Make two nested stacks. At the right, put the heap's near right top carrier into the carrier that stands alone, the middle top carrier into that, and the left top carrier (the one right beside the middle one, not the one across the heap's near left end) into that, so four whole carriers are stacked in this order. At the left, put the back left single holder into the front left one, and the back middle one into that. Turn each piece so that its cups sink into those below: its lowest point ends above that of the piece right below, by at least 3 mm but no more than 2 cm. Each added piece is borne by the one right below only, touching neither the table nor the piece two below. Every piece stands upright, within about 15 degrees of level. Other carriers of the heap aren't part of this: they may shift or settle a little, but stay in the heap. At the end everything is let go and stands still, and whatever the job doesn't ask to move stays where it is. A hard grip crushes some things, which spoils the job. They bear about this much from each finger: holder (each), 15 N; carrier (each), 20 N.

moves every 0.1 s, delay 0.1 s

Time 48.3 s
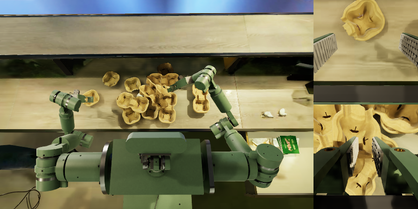C570 R513786379452587511583541538021e590754320 L384783359500595532600500501086e380767301

R469481493505491492500e466477510
R482488496503495495500e480486505
R493495499e492495502
hold
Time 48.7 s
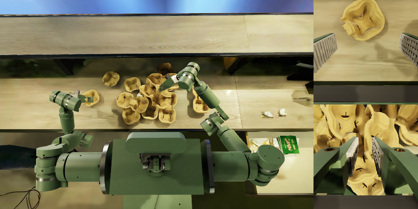C570 R499778377461591511581528552021e574744325 L384783359500595532600500501086e380767301

hold
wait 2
R495511502e499504497
R487533505e497509492
R487537504500500499500e496510491
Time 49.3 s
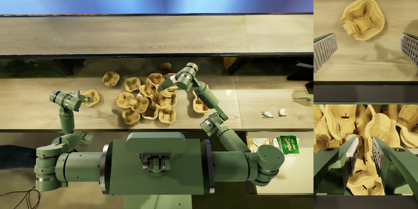C570 R498779377461591511581528552021e574745325 L384783359500595532600500501086e380767301

R495519501e497505495
R499504500
hold
hold
